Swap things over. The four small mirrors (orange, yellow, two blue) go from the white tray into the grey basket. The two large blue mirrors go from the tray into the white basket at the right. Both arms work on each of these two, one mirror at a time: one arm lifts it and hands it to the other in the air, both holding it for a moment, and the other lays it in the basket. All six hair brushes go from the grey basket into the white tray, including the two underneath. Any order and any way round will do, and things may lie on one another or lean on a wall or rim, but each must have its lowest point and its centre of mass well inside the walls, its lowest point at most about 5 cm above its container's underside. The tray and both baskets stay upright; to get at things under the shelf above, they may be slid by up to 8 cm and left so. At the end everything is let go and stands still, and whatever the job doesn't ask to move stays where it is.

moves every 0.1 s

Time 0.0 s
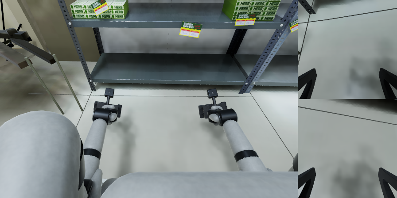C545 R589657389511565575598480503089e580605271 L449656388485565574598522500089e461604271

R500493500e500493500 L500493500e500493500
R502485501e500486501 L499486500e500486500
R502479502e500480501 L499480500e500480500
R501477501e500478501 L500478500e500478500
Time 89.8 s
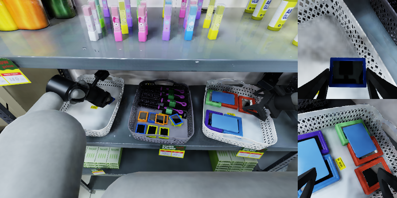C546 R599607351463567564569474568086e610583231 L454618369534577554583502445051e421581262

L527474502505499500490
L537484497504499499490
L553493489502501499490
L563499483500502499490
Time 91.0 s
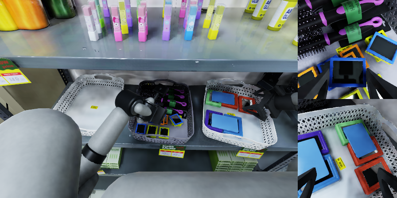C546 R599607351463567564569474568086e610583231 L511626350538579547580497439051e447600266

L501515502
L499516502
L500512500500500501516
L499507499499500501516
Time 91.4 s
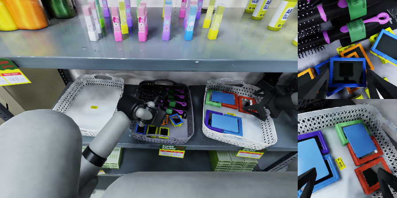C546 R599607351463567564569474568086e610583231 L510631351537579548580498440052e447600266

L499501500500499501513e504502498
hold
L502501499
L502500500
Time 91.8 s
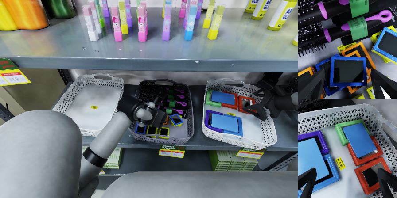C546 R599607351463567564569474568086e610583231 L510631351536580548581499441065e447600265

hold
hold
hold
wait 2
L500488500
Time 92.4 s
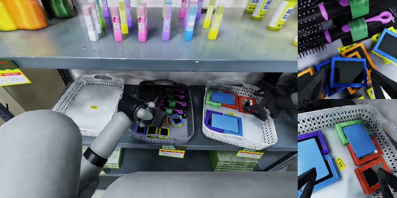C546 R599607351463567564569474568086e610583231 L510631351536580548581499441065e447600266

L501476501501501500500
L505465513504508500500
L507462524507514500500
L507466535509520502500
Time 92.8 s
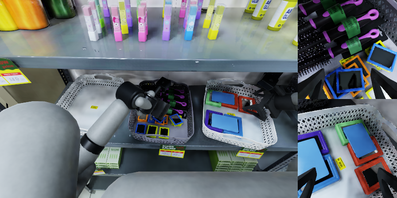C546 R599607351463567564569474568086e610583231 L514619356544577547572502430065e444593274

L509475537509523502500
L504485539509524504500
L502489540509524504500
L503496535507525504500
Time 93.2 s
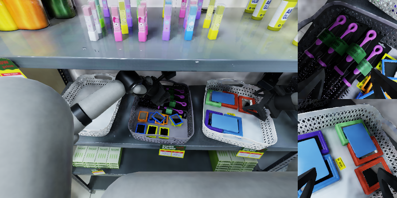C546 R599607351463567564569474568086e610583231 L518615370557573537543511411065e436574287

L503498534507525504500
L503498532507525504469
L506498529506525504469
L508497526506526504481
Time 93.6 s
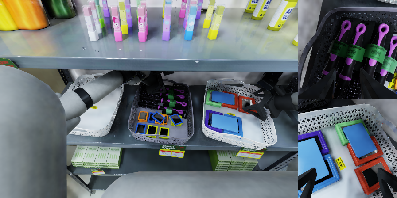C546 R599607351463567564569474568086e610583231 L519617381564574521508521403033e441566296

L509497525506526504500
L508496521506522504500
L507493518506518503500
L507493509503511501500
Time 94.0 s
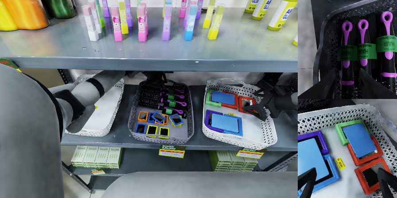C546 R599607351463567564569474568086e610583231 L520618388564576509481527406033e451563303

L504495504501503500500
L501496501
L499497501
L499497501
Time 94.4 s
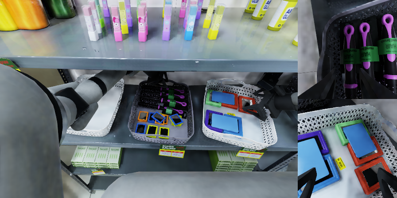C546 R599607351463567564569474568086e610583231 L522617389565576507478528406033e453563304

L499497502
L498498501
L499498501
L499498501
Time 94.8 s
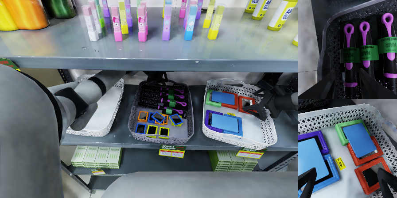C546 R599607351463567564569474568086e610583231 L521617389564576507478528406033e453563304

L500498501
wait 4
L501507501497499501500
L502514502493499502500
L503522502490498502500
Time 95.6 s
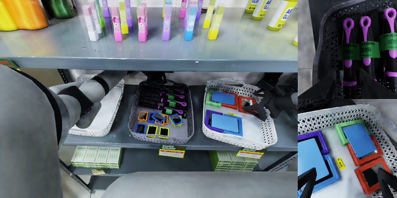C546 R599607351463567564569474568086e610583231 L520621390562578504480521404033e456562305

L506522503490498502500
L507518501494500501500
L508514500497501500500
L506506499499501499473
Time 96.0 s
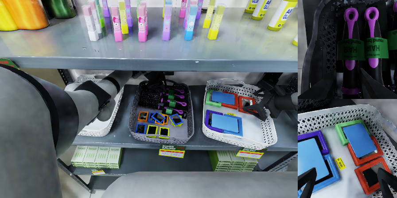C546 R599607351463567564569474568086e610583231 L521628392561579500481514403029e465562308

L503504497499501500473
L502501498500501500483
L502500499500501500483
L501501499500501500483
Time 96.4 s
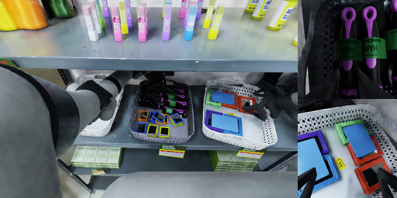C546 R599607351463567564569474568086e610583231 L522628392561579500481514403024e466562308

L501490498
L501478498
L501468500
L498466503
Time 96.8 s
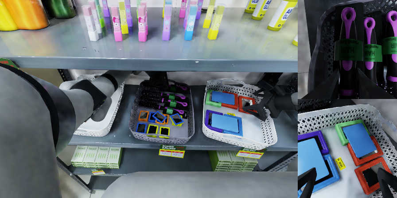C546 R599607351463567564569474568086e610583231 L523620391562579499480514403024e462560308

L497480502
L496494501
L497500500
L498501500
L498501500
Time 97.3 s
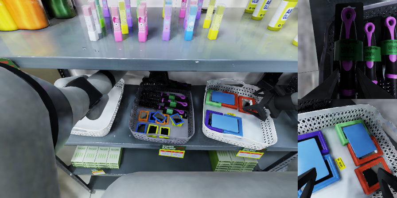C546 R599607351463567564569474568086e610583231 L523617391562579499479515403024e461559308

L497501500
hold
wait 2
Le499514496
Le502528492
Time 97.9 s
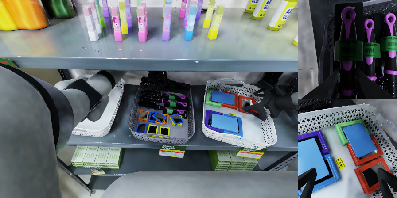C546 R599607351463567564569474568086e610583231 L521616392561579499480515403024e461561307

L502501498e507535490
L505503496
L502500499
L495495504
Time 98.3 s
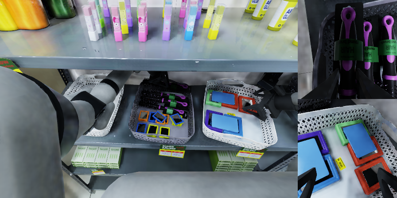C546 R599607351463567564569474568086e610583231 L523618390562579498479514403024e462568305

L495495504
L496498502
hold
hold
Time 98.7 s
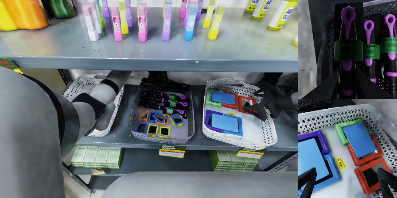C546 R599607351463567564569474568086e610583231 L522617391561579499480514403024e462569305

hold
L499497501
hold
hold
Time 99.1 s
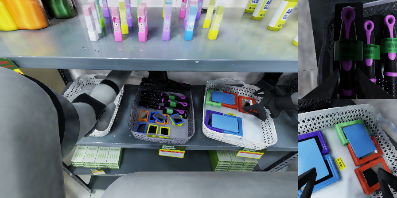C546 R599607351463567564569474568086e610583231 L522617391561579499480514403024e462569305

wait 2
L489494503500496501490
L479489507500492501490
L459485510500484502490
L444484512500478501490
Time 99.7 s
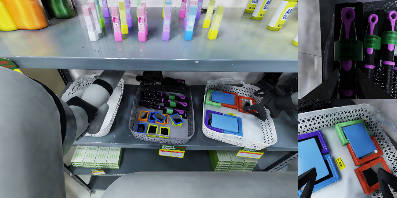C546 R599607351463567564569474568086e610583231 L513612394560580507494513401024e456570302

L432489511501474500490
L428498508500472499490
L430505500500472499490
L432506497501473499490
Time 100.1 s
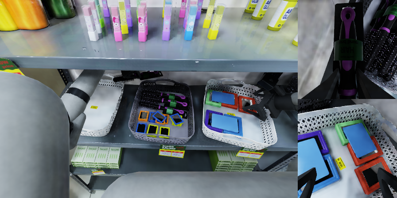C546 R599607351463567564569474568086e610583231 L489609397555579527528513405024e444574294

L434505493501473499490e472513471
L434505490501473499490e477513471
L435504485501473499490
L436503482502473499490
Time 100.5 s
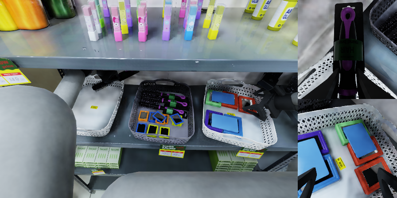C546 R599607351463567564569474568086e610583231 L459609393540577550566514426024e435581282

L439506477501473500490
L441508474500473500490
L444513472499473500490
L445517472499473500490
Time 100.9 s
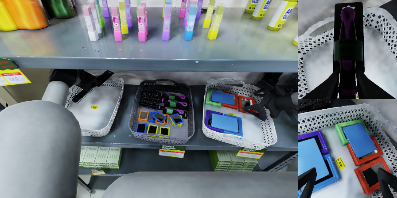C546 R599607351463567564569474568086e610583231 L434612383518577562589514457024e434589271

L449528474497474500490
L452535476495474501490
L465532483495480501490
L475527489496486500490
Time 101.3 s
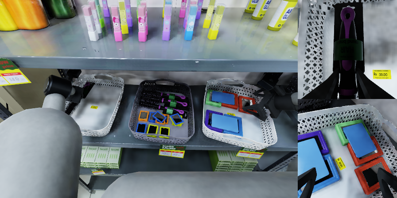C546 R599607351463567564569474568086e610583231 L417624374499580560598513485024e439595267

L487520496499493500490
L493516498500496501490
L498515500
L499517500
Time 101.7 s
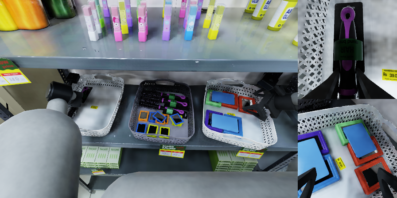C546 R599607351463567564569474568086e610583231 L415630373496581559599512490024e442598267

L499511501500500501521
L499504501500500501521
L498499502500500501518
L498499502
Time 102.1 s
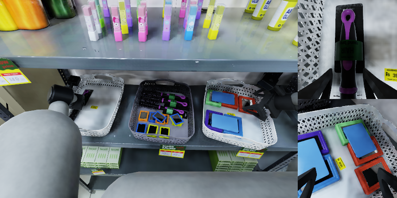C546 R599607351463567564569474568086e610583231 L415633373496581558599512490043e443598267

L498499501
L499498502
L499498502
L499498501
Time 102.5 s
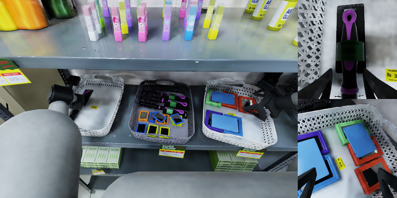C546 R599607351463567564569474568086e610583231 L414632373495581558599512491043e442598267

hold
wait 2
L500486500
L500472500
L507468504501503500500
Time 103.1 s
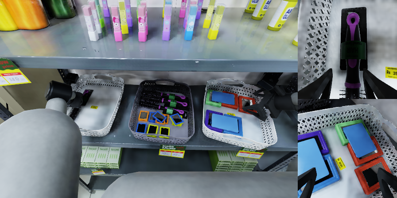C546 R599607351463567564569474568086e610583231 L413627373494581559599514491043e440597267

L514472508501507500500
L534485511499516498500
L548490515499522497500
L557488519500527497500
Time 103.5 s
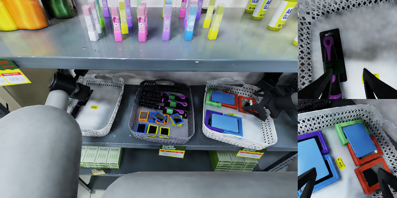C546 R599607351463567564569474568086e610583231 L427621378508581558594512469043e436592270

L558485519500528497500
L559485516499529498500
L558486513499528498500
L559488510499528498500
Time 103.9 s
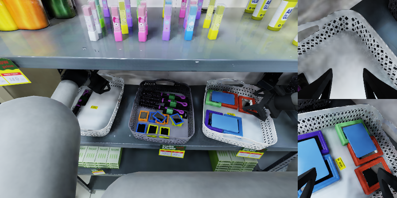C546 R599607351463567564569474568086e610583231 L452616385532580550575511434043e432585276

L559489509500528498500
L561492505500529498500
L561494503500528498500
L563497500500528498491
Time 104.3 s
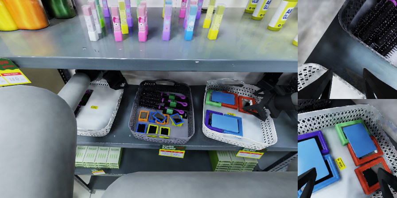C546 R599607351463567564569474568086e610583231 L476615387550580534544510411042e434579283

L564499499500529499491
L563501496500529499494
L564501494501528499500
L565502491502528500500
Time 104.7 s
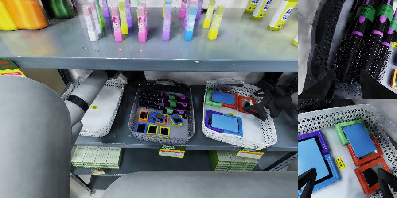C546 R599607351463567564569474568086e610583231 L500616385560579513506512401034e442576292

L566503488502528500500
L552500489501522500500
L538498492500516500500
L519498496500508500500
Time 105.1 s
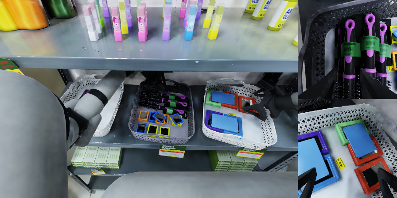C546 R599607351463567564569474568086e610583231 L519617382562578498479515403034e452574298

L506500497499503500500
L500501497
L500501497
L499501498
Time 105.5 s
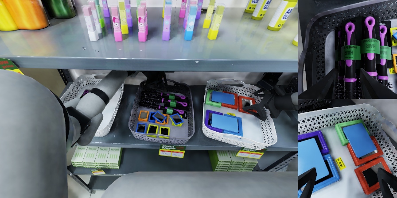C546 R599607351463567564569474568086e610583231 L520617382562578497478515404034e453574299

L499500498
L500500498
hold
hold
L501508500
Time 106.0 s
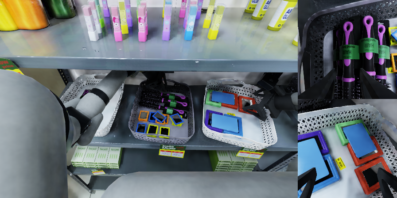C546 R599607351463567564569474568086e610583231 L520617382562578496477514404034e453574299

L502517501
L502524503500499500500
L504527503
L504523502
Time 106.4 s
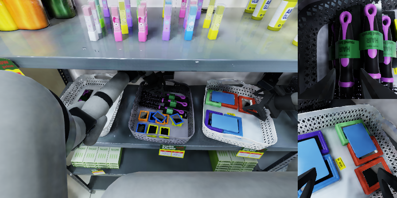C546 R599607351463567564569474568086e610583231 L520626382561579495476513404034e456575299

L503517503
L502507503501498499472
L502503502501498499472
L501501501501499500484
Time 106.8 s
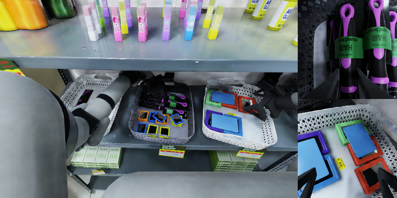C546 R599607351463567564569474568086e610583231 L521630382561579496477513404024e458576299

L501500502501499500484
L500499502501499500484
L500488502
L500477501
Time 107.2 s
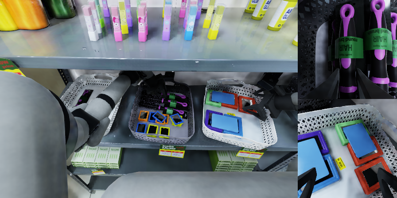C546 R599607351463567564569474568086e610583231 L521629382561579497478513403024e457576299

L501470500
L499469500
L500480500
L500491499
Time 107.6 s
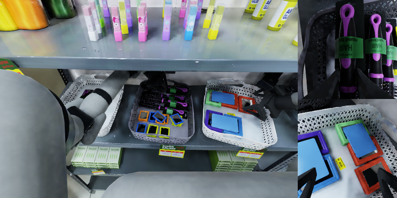C546 R599607351463567564569474568086e610583231 L521619383561579499478515404024e454574299

L501499498
L500500497
L501499497
L501499497
L501499498
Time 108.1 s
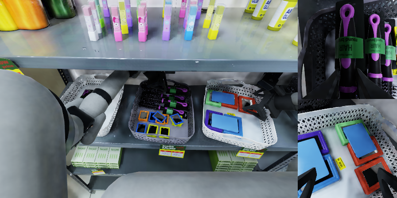C546 R599607351463567564569474568086e610583231 L521619383561579498478514403024e454574299

hold
hold
L494490501500494500490
L487480503501488501490
L469478504503480502490
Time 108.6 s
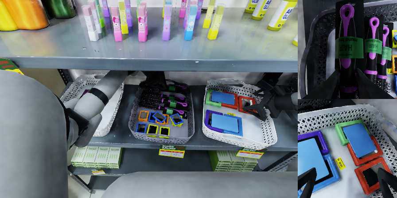C546 R599607351463567564569474568086e610583231 L518613383561579504489514402024e450575297

L455482505503474502490
L442494501502471501490
L434500501502469501490
L433504497502470501490
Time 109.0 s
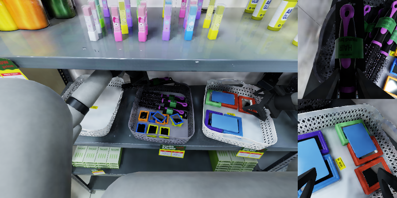C546 R599607351463567564569474568086e610583231 L496609383553580529527517405024e438578287

L434506495502470501490
L433507493501470501490
L434508491501470501490
L436509489501470501490
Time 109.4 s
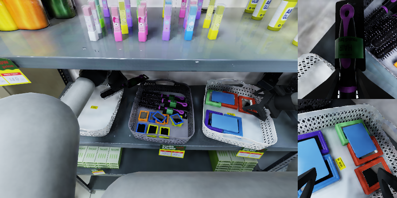C546 R599607351463567564569474568086e610583231 L470610381535579550564518425024e433585276

L438511488500470501490
L439516487499471501490
L439518487499470501490
L441521487499470502490
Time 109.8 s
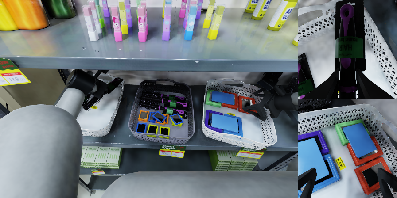C546 R599607351463567564569474568086e610583231 L446616376512581558588518457024e435592268

L442524487499470502490
L450524490499474502490
L457524490498478502490
L477520494499487501490
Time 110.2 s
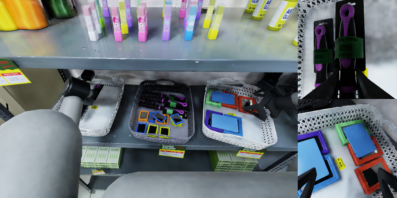C546 R599607351463567564569474568086e610583231 L429625372492582557597519486024e443598266

L487517497500493501490
L495517499
L494517499
L494510499500499502521
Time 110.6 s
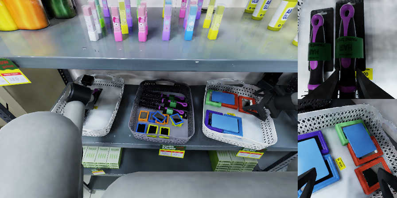C546 R599607351463567564569474568086e610583231 L428632371491582557598518489024e446601266

L494503499500499502521
L494499501500499502518
L495499501
L495499500
